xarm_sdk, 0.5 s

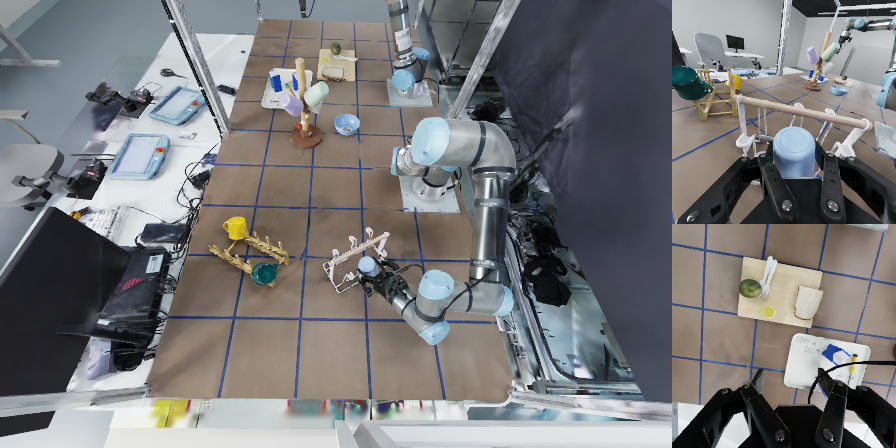R 633 -583 305, -1 1 -100, -17 99 1, 83. L 321 801 138, 51 -75 -43, -77 -62 16, 62. Camera 447 1137 1015, -2 -49 -87, -100 -1 3
right.set_servo_cartesian([633.1, -583.1, 305.3, 179.3, -0.5, -170.4])
right.set_gripper_position(808)
left.set_servo_cartesian([321.5, 800.8, 138.3, 159.6, -63.0, -33.0])
left.set_gripper_position(600)

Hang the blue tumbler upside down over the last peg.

right.set_servo_cartesian([633.2, -583.1, 305.2, 179.4, -0.4, -170.4])
right.set_gripper_position(812)
left.set_servo_cartesian([322.2, 803.4, 250.9, 159.8, -62.9, -33.2])
left.set_gripper_position(207)
